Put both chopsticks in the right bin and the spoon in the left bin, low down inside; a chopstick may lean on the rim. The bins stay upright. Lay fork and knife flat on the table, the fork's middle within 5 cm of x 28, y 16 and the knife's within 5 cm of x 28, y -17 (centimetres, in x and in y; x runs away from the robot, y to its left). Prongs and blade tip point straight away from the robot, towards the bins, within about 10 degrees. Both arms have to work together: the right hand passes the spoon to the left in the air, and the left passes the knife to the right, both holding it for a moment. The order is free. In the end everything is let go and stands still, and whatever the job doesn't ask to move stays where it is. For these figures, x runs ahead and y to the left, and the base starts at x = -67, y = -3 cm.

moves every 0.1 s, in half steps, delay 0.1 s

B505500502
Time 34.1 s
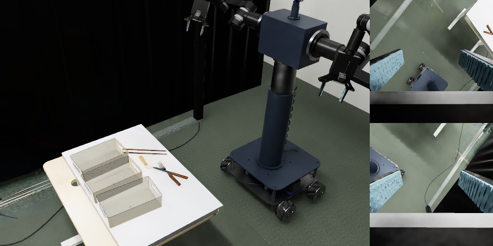C534 R512711802476596484406481530085 L657710598475595483405480524085 E500539

R504504501 B510500501
R504504501 B515500501
R503504502 B518500501
R503504502 B519501501
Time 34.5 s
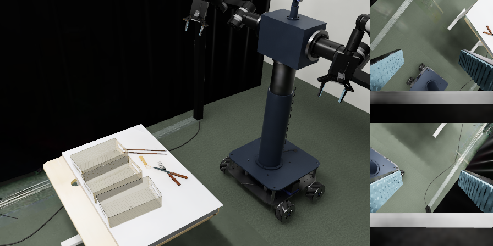C534 R510710800476596483406481530085 L656710597476595483405480524085 E500539

R504504501 B519501501
B519501501
B518501501
B518501501
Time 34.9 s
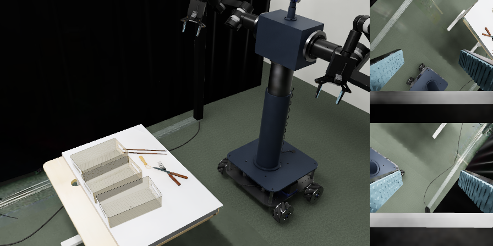C534 R506710797476596483406481529085 L652710594476595483405480524085 E500539

B518501501
B518501501
B519501501
B519501501
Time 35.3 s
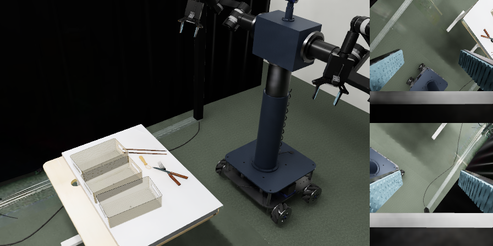C534 R502711794476596483406481529085 L648710591476595483405480524085 E500539

B519501501
B519501501
B518501501
B518501501
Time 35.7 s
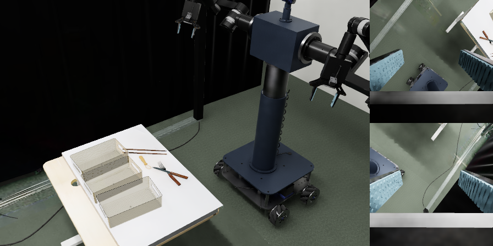C534 R497711791476596483406481529085 L644710588476595483405480524085 E500539

B518501501
B519501501
B519502501
B519502501
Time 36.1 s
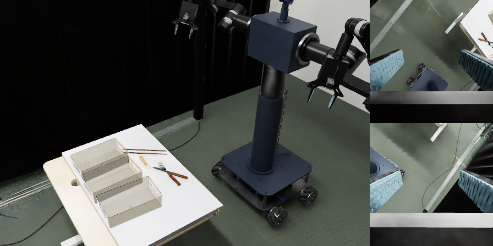C534 R493711788476596483406481529085 L640710585476595483405480524085 E500539

B519502501
B519501501
B518501501
B518501501
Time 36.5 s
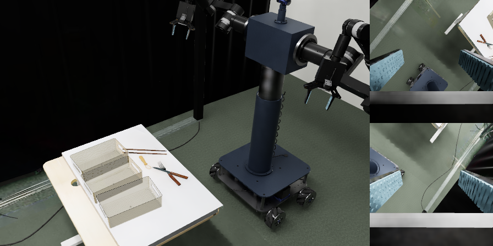C534 R489711784476596483406481529085 L637710582476595483405480523085 E500539

B518501501
B519501501
B519501501
B519501501
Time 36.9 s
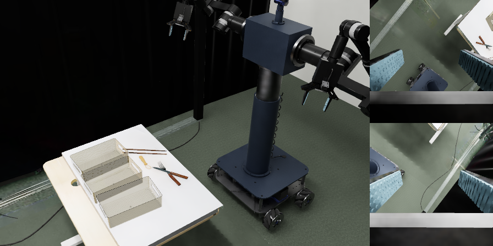C534 R485711781476596483406481528085 L633710579476595483405480523085 E500539

B519501501
B518501501
B518501501
B518501501
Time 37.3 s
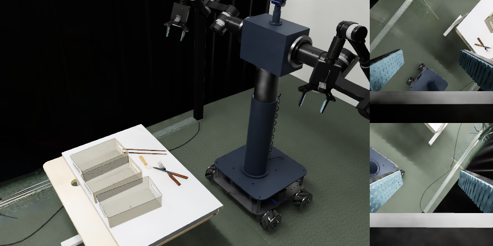C534 R481711778476596483406481528085 L629710576476595483405480523085 E500539

B519501501
B519502501
B519502501
B519502500
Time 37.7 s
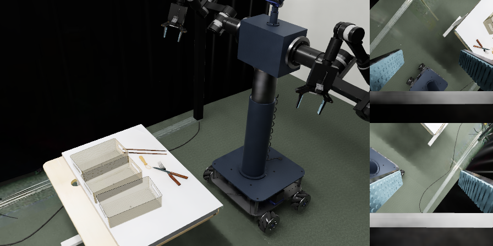C534 R477711775476596483406481528085 L625710573476595483405480523085 E500539

B518501501
B518501501
B518501501
B519501501
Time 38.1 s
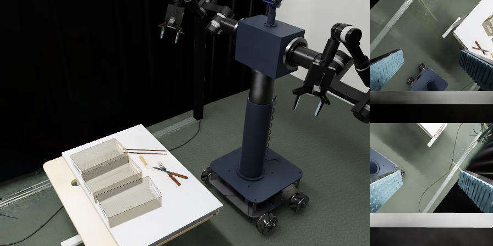C534 R473711771476596483406481528085 L622710570476595483405480523085 E500539

B519501501
B519501501
B519501501
B519501501
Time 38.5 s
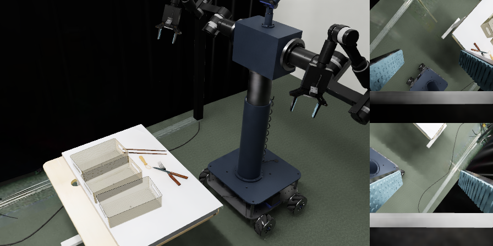C534 R469711768476596483406481528085 L618710567476595483405480523085 E500539

B519501501
B518501501
B518501501
B518502501
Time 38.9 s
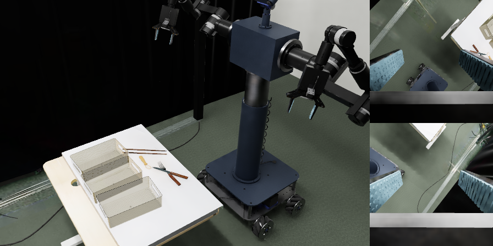C534 R465711765476596483406481528085 L614710564476595483405480523085 E500539

B518502501
B519502501
B519501501
B519501501
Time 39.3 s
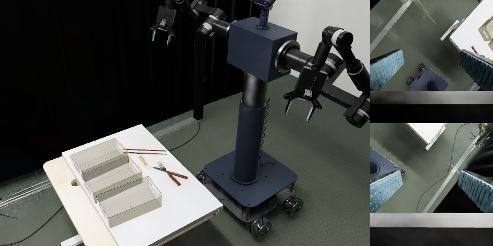C534 R461711762476596483406481528085 L611710561476595483405480522085 E500539

B519501501
B519501501
B518501501
B518501501
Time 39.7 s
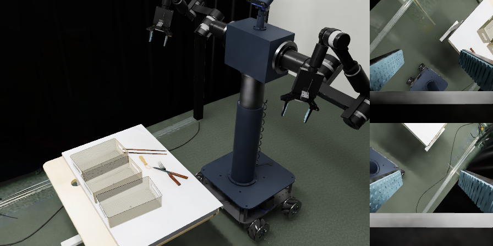C534 R457711758476596483406481527085 L607710558476595482405480522085 E500539

B518501501
B519501501
B519501501
B519501501
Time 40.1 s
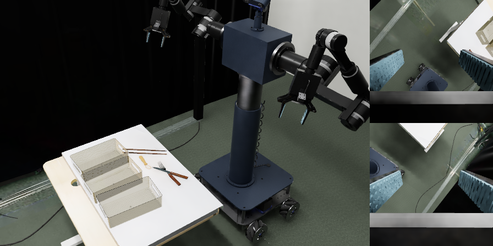C534 R453711755476596483406481527085 L603710555476595482405480522085 E500539

B519501501
B519502501
B518502501
B518502501
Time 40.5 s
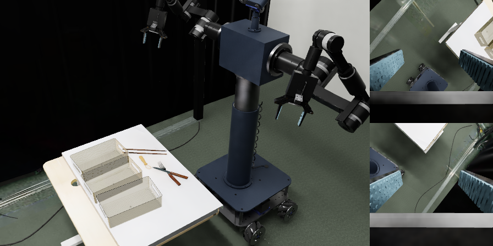C534 R449711752476596483406481527085 L599710552476595482405480522085 E500539

B518501501
B519501501
B519501501
B519501501
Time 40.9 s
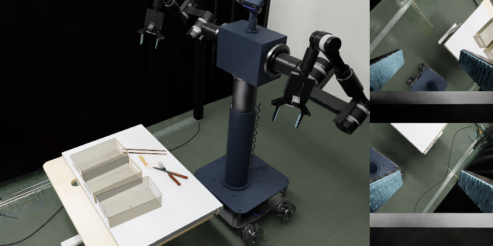C534 R445711749476596483406481527085 L596710549476595482404480522085 E500539

B519501501
B518501501
B518501501
B518501501
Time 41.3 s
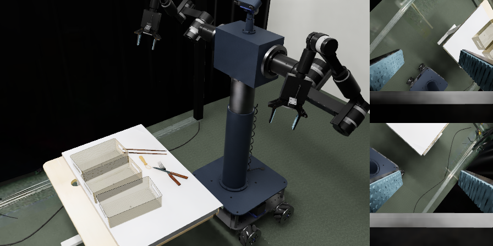C534 R441711745476596483406481527085 L592710546476595482404480522085 E500539

B519501501
B519501501
B519501501
B519502500
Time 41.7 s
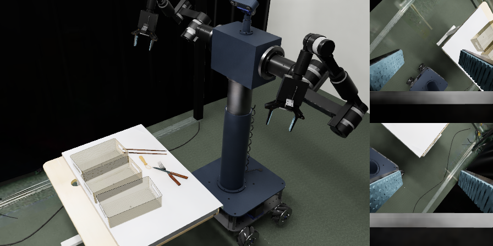C534 R437711742476596483405481527085 L588710543476595482404480521085 E500539

B519502500
B519502501
B518501501
B518501501
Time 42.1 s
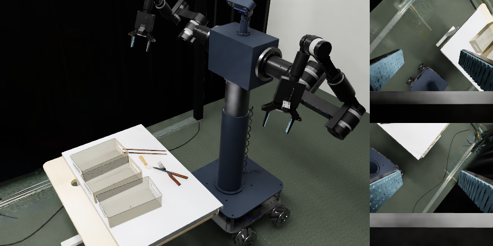C534 R433711739476596483405481527085 L584710540476595482404480521085 E500539

B518501501
B519501501
B519501501
B519501501
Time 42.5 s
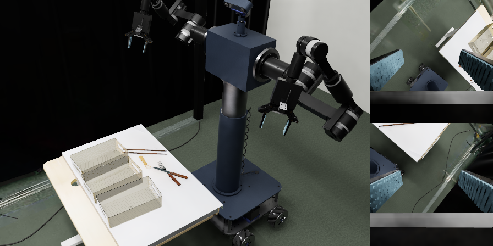C534 R429711735476596483405481526085 L581710537476595482404480521085 E500539

B519501501
B518501501
B518501501
B518501501
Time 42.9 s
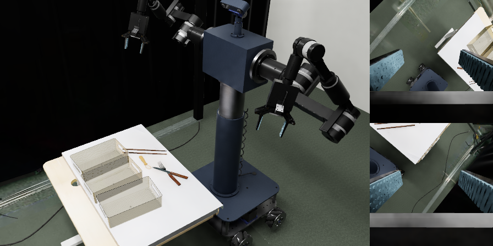C534 R425711732476596483405481526085 L577710534476595482404480521085 E500539

B519501501
B519502501
B519502501
B519502501
